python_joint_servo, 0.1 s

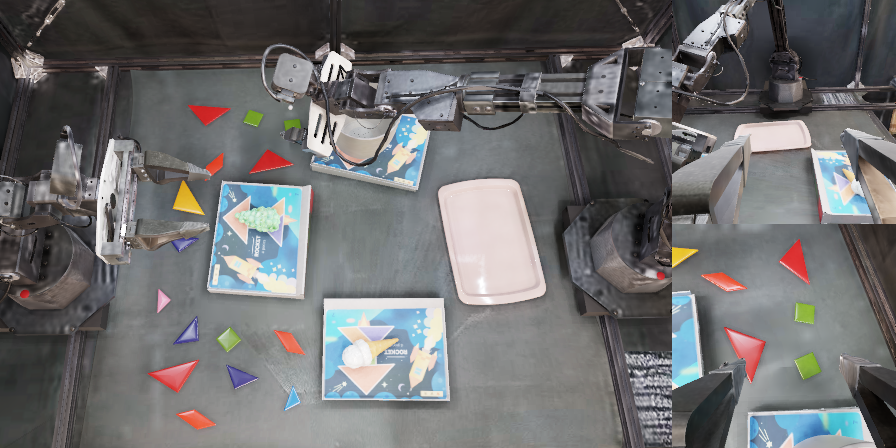R joints -19 20 4 -15 19 3, 219 80 147, 33 65 -69, 94 -26 20, 62. L joints 2 -56 73 3 -18 -3, 5 178 294, 0 -100 1, -100 0 2, 62. Camera -279 25 918, 37 -1 -93, -3 -100 0
right.servo_j([-0.339, 0.345, 0.072, -0.265, 0.331, 0.048])
right.gripper.move(0.062)
left.servo_j([0.035, -0.971, 1.266, 0.047, -0.314, -0.054])
left.gripper.move(0.062)

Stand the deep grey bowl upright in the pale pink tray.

right.servo_j([-0.344, 0.328, 0.065, -0.241, 0.352, 0.020])
left.servo_j([0.014, -0.946, 1.248, 0.051, -0.273, -0.088])
